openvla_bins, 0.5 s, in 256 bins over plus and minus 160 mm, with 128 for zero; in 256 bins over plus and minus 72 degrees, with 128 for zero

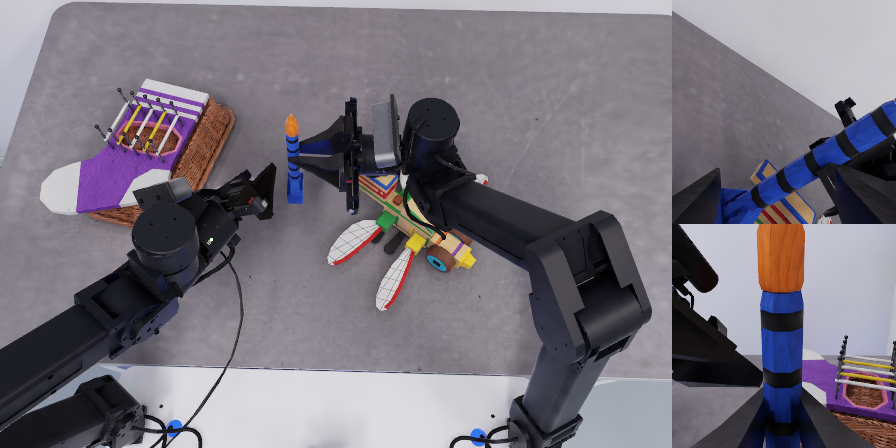R -54 -96 689, -100 -1 -3, -1 -92 40, 16. L -106 -67 678, 47 -70 53, 69 -8 -72, 53. Camera 824, 0 -39 -92

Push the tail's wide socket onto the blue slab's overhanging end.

128 128 128 128 128 128 0 129 128 143 79 142 108 157
